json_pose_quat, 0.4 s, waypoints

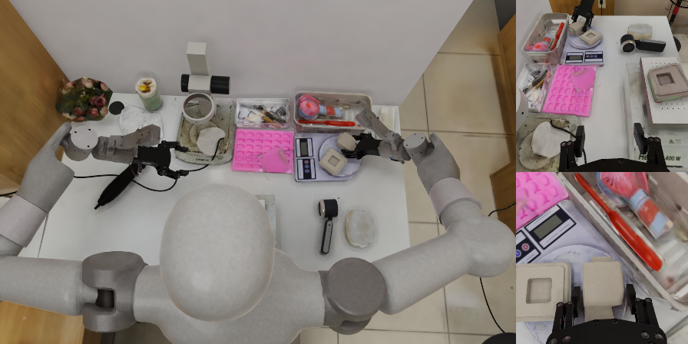R 495 -336 62, 38 54 -75, 81 -59 -1, 55. L 348 162 239, 9 -83 -55, -99 -11 0, 61. Camera -46 -40 1261, 34 0 -94, 4 -100 1
{"right": {"position": [0.495, -0.336, 0.062], "rotation": [0.162, -0.834, -0.425, -0.311], "gripper": 0.055}, "left": {"position": [0.348, 0.162, 0.239], "rotation": [0.317, 0.655, -0.587, 0.355], "gripper": 0.061}}

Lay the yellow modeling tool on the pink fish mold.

{"right": {"position": [0.493, -0.335, 0.088], "rotation": [0.162, -0.833, -0.428, -0.311], "gripper": 0.056}, "left": {"position": [0.348, 0.162, 0.238], "gripper": 0.062}}
